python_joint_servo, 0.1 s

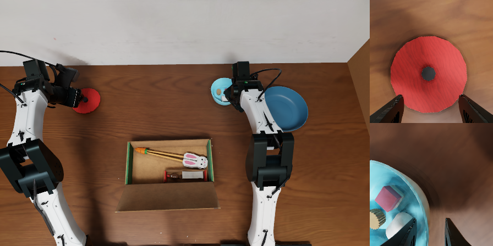R joints 3 137 114 -44 7 52, 557 -256 46, 38 -11 -92, -73 -64 -23, 24. L joints 16 138 124 -51 18 30, 559 366 89, 46 -16 -87, -32 -95 1, 49. Camera 78 -32 896, 41 -2 -91, -2 -100 1
right.servo_j([0.047, 2.398, 1.994, -0.767, 0.126, 0.901])
right.gripper.move(0.024)
left.servo_j([0.273, 2.416, 2.160, -0.890, 0.309, 0.526])
left.gripper.move(0.049)

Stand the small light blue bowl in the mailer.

right.servo_j([0.047, 2.398, 1.994, -0.767, 0.127, 0.901])
right.gripper.move(0.019)
left.gripper.move(0.050)
